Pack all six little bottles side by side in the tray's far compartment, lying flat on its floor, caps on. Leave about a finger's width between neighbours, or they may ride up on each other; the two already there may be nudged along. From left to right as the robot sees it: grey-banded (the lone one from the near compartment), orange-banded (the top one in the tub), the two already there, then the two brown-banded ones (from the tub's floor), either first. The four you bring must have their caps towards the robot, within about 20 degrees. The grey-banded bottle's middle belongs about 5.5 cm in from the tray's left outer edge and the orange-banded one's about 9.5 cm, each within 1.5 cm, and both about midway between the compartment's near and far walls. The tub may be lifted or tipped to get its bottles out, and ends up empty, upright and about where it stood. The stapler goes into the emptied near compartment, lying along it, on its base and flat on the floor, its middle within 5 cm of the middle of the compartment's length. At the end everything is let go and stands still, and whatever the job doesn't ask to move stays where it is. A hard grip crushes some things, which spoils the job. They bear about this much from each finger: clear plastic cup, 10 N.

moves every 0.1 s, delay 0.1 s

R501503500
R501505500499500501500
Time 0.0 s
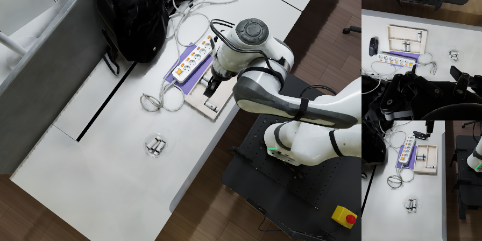C580 R528712316488599499453493412088e641630259

R504519501497499502500
R506532503494498504500
R509554505490496507500
R512571506486495509500
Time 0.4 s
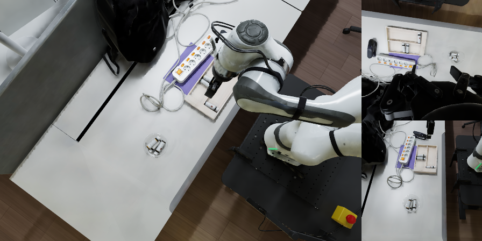C580 R530715316488599498452492412088e641630259

R514584506484494510460
R516590506483494510460
R515592506483494510460
R515592507483494510460
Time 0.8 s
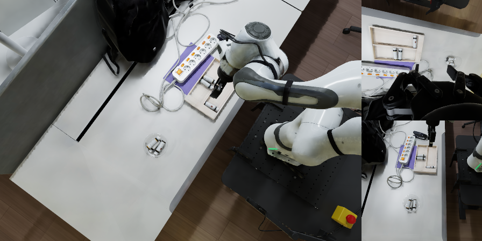C580 R536740318479596479459472413071e636628268

R514592509484494509465
R514593513485495508475
R513588516487495506485
R512584519490494503495
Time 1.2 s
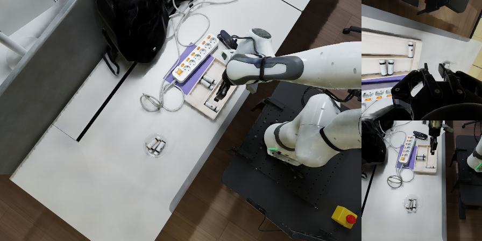C580 R541766317470586459467450420032e619626282

R507574518492494500500
R501567516493495497500
R497553513494496496500
R495541510495497497500
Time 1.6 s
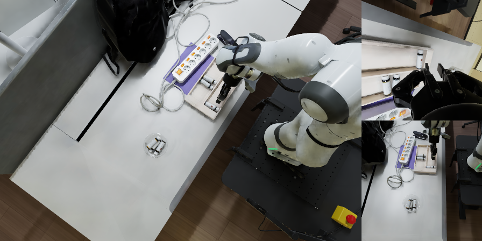C580 R545784319470582452469444423030e593631291

R494525507497498499500
R493513506
R493504505
R492499504499500503500
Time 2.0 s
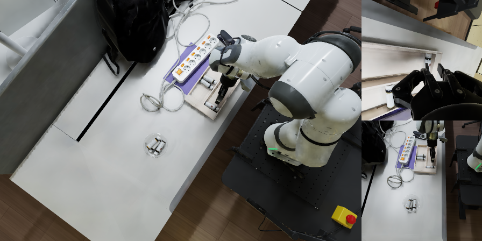C580 R546795320476582448468443424030e578639296

R493497503499500503500
R494498502499500503500
R495498502
R497499501
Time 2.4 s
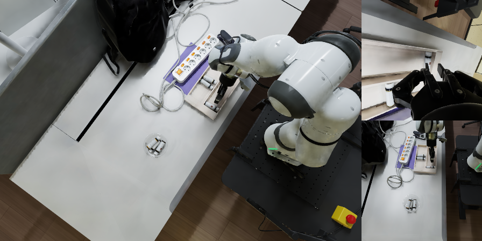C580 R544794321475582448469442425030e578639296

hold
hold
hold
hold
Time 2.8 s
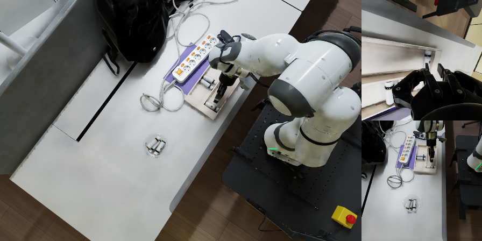C580 R544794322474581448469441425030e578639297

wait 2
R500506499497500500500
R499511497494500500500
R498518495493500499500
R498523494495499497500
R497525493496499496500
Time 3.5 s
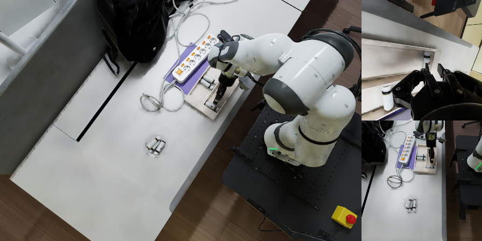C580 R543795320473579444470438428030e576641298

R496524491497499496500
R496520493498499496500
R497517495498500496500
R498512497499500497500
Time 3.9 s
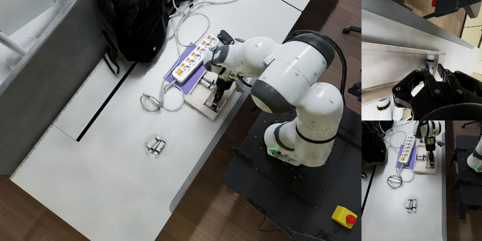C580 R542803317477577441468437429030e569647300

R498509498
R498506499
R498504499
R499502500
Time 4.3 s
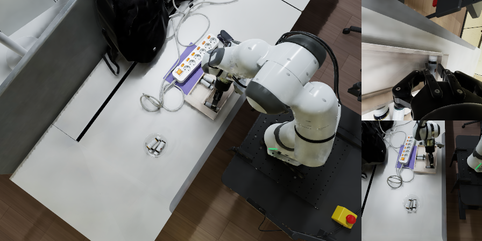C580 R542806316479577440468437430030e566649301

hold
hold
hold
R500501501500501498471
R500501501500501498471
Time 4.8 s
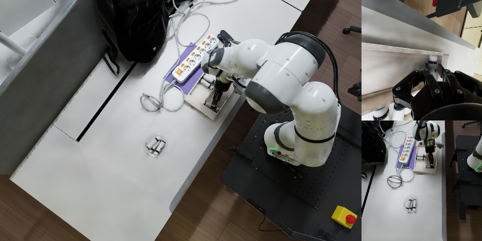C580 R542806316478577440467436430029e566650301

R500501501500501498473
R500501501500501499478
R500501501500500499478
R500501501500500499478
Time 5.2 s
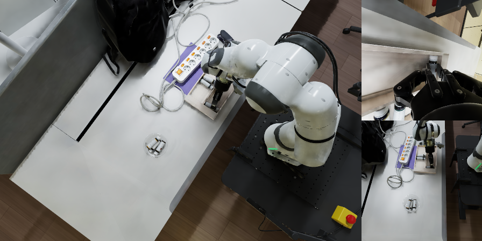C580 R542806316478577440466437430023e566650301

R501494500501500501490
R503488499
R505474501503500505490
R507460504504500507490
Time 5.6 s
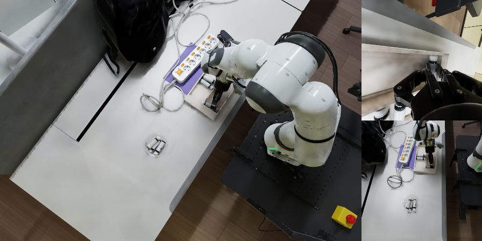C580 R542806316479577440466437431023e566650301

R508453506505500509490
R510450506505499509490
R504460505507501507490
R499472504509503505490
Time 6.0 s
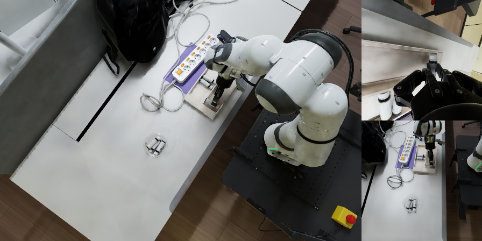C580 R542798319474578443468437429023e573644299

R482482511519509500490
R466488518527515497490
R452494520533518493490
R447496519534519491490
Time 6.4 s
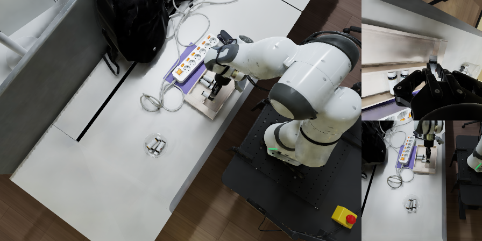C580 R535795327470587462461452421023e577639294

R463501511525514492490
R478505508516510494490
R494506509509506496490
R503505513505504497490
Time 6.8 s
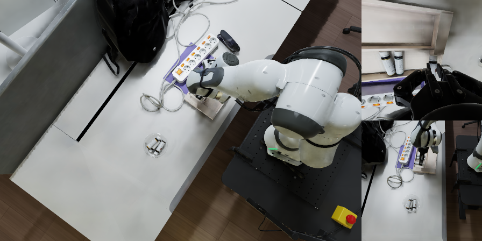C580 R522795328473595487448474419023e574638286

R505502511503502499490
R504499508
R504497507
R504497506
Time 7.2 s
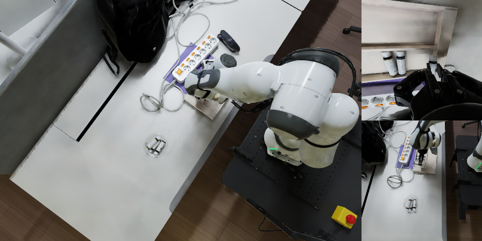C580 R522797330475596490445477420023e572640286

R504497504
R503497502
R502497501
R502498499
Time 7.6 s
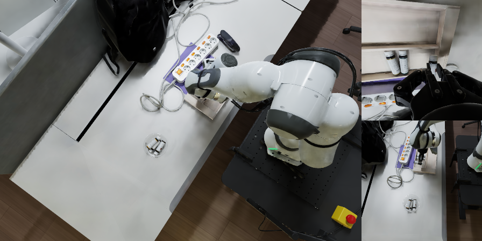C580 R522797332475596492444479420023e572640286

R501498498
R501498498
R501498498
R501498498
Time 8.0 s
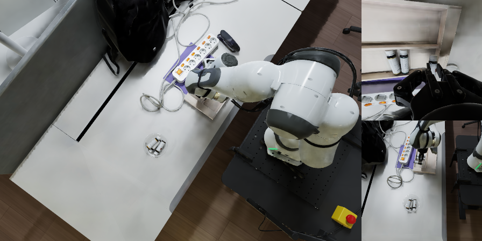C580 R522797332474596492445479419023e572640286

R501498498
R501498498
R500498498
R500498499
hold
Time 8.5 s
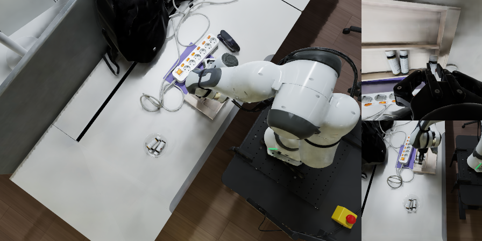C580 R523796332474596492445479419023e572640286

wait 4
R499504501500502499490
R498507502499503498490
R499511502499503498490
R499514502499503497490
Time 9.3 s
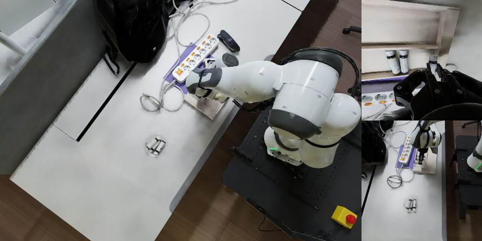C580 R523796331474596492445478420023e573639285

R500518501498502497490
R500520501498502496490
R500522500498502496490
R499522499497502496490
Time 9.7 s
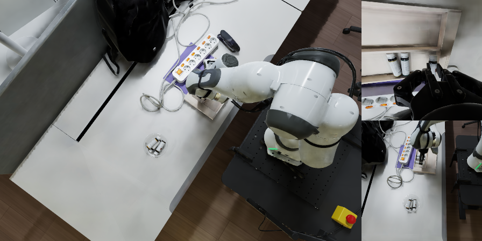C580 R524797331475597492444479420023e572640286

R497522498497502497490
R495521498497502497490
R494518498497502498514
R493515498497502498506
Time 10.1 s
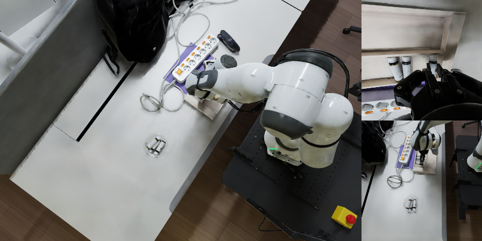C580 R526801331478597492443480420023e569642286

R493513498497502499506
R493511498497502499500
R494511498497502499500
R494511498497502499500
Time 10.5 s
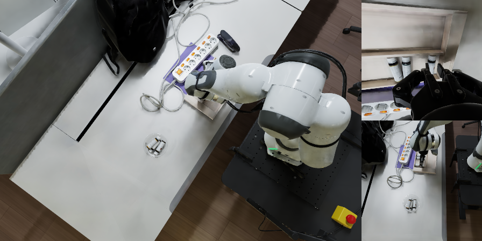C580 R525802331479597491443481420028e568643286

R495510499
R497508500
R499505501
hold
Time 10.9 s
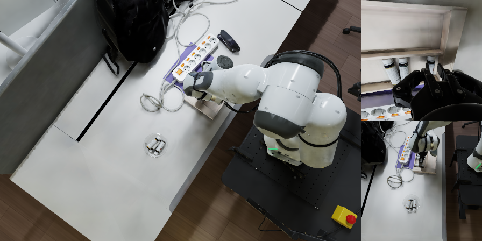C580 R524804331479597490442479421028e566645286

hold
R500497500
R500497500
R500497499
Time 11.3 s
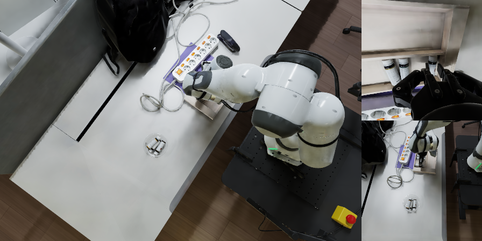C580 R524805331480597489441479422028e565646287

R501497499
R501497499
R501497499
R501497499
R501497499
R501491499501500501500
R501485499501500502500
R501471499503500504500
R502458500504500506500
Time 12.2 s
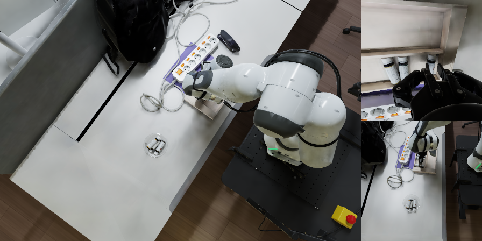C580 R523803331479597489442479421028e567644287

R500450496506498506500
R498445492507495506500
R488457478507488502500
R479471466507481498500
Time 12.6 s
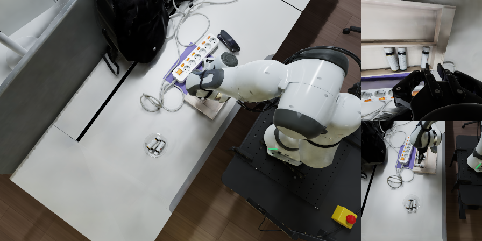C580 R521791331473596492446479418028e576637285

R465486451510473494500
R456496443513467492500
R447502438515462491508
R441504437516460492508
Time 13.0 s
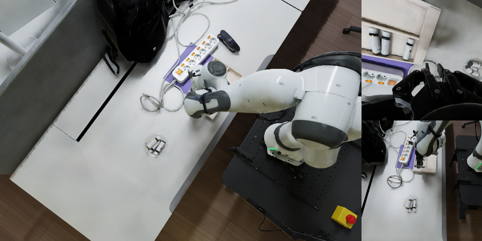C580 R510785316480598492472487405029e581634279

R437506441518460494506
R435509444519460495500
R434512445519460496500
R432512444519460497500
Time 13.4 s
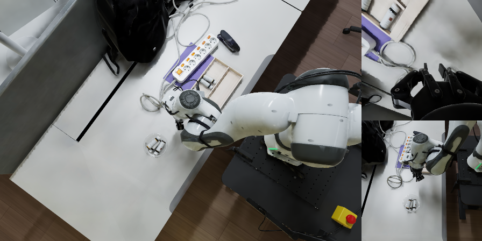C580 R493783294486599501514503401036e577636270

R434512447518462498500
R436512450518464499500
R446512462515471500500
R455512471513476500500
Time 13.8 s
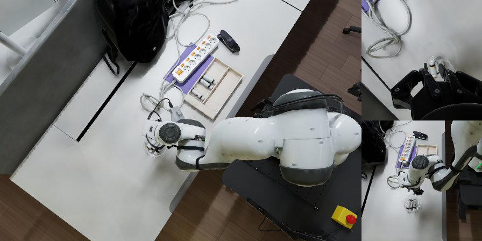C580 R478783278485598510547516413036e571641261

R469513485509484500500
R478513494507489499500
R486511501505493499500
R490509502504496499500
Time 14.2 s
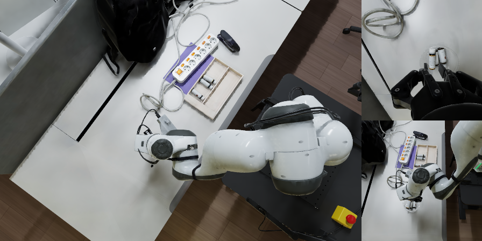C580 R468785269481597515562524425036e566646255

R493507502503497499500
R494506501503497499500
R494506501503497499500
R494506500503497499500
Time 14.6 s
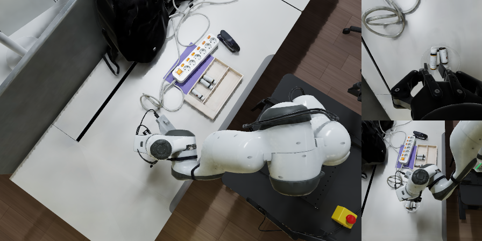C580 R467786270481597516562524426036e565647254

R495506500502497499500
R496505500
R498503500
hold
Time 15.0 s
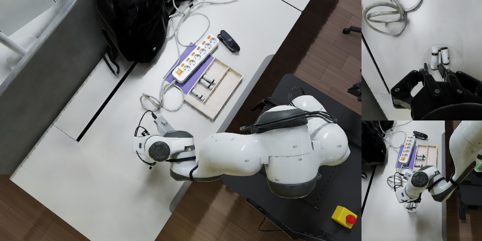C580 R466787270481597517565525428036e564648253

hold
R501498499
R502498498
R502498498
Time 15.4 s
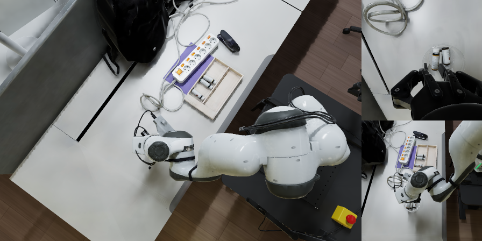C580 R465788270481597518565526428036e564649252

R502498499
R502498499
R502498500
R502498500
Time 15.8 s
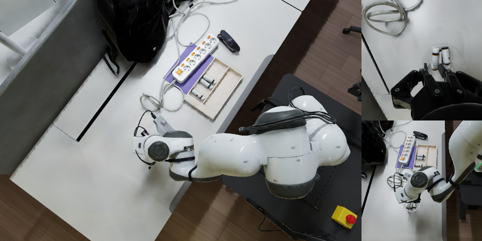C580 R466788270482597517565525428036e563649252

R502503500
R503508500500500499500
R503519500500500497500
R502529500500500496500
R500537499500500496500
R497541500500500496500
R494538500500500497500
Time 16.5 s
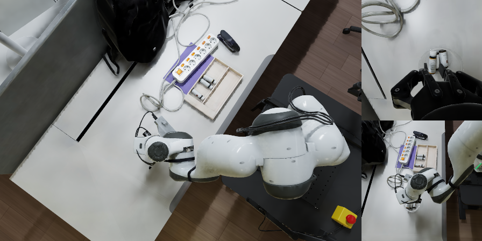C580 R468793270485597518566523428036e561651252

R493533500
R492526500500500498500
R492521500
R492515499
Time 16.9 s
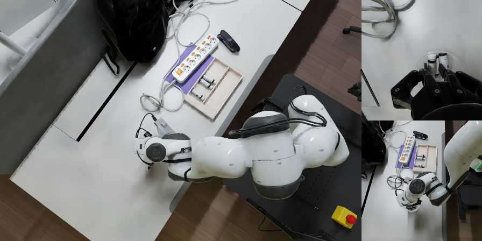C580 R468800270488598518566521428036e557656251

R494512499
R495510499
R496509499
R496508499
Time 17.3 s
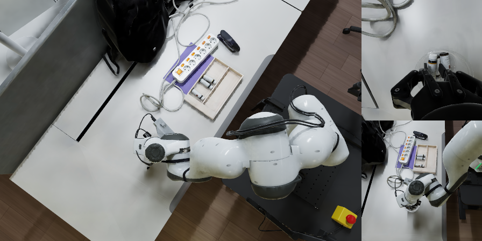C580 R467802270489598519566521428036e556658251

R496508499
R496508500499500500465
R497506500499500500465
R497503500500500500467
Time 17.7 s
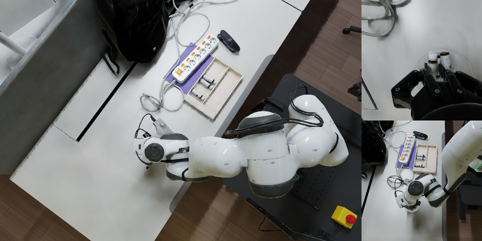C580 R467803270489598518566521428034e555659251

R498501499500500500477
R500501499500500500478
R501501499500500500478
hold
